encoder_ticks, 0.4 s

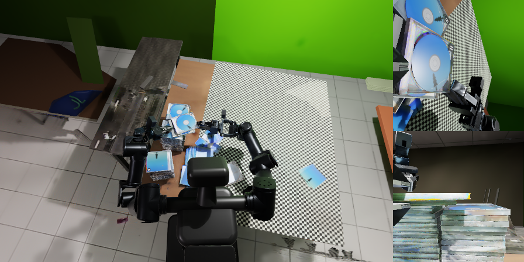R joints -43 -17 30 -51 -109 69 14, 522 13 214, 17 98 -1, 0 -1 -100, 22. L joints -10 26 4 -118 2 48 -70, 485 186 241, 44 -80 -41, -87 -48 0, 0. Camera -170 34 1365, 49 0 -87, -2 -100 -1
1558,1849,2390,1464,812,2829,2202,22,1938,2342,2091,704,2074,2592,1254,0

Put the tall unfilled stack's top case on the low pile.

1566,1854,2378,1447,781,2825,2157,0,1938,2342,2091,704,2074,2592,1254,0
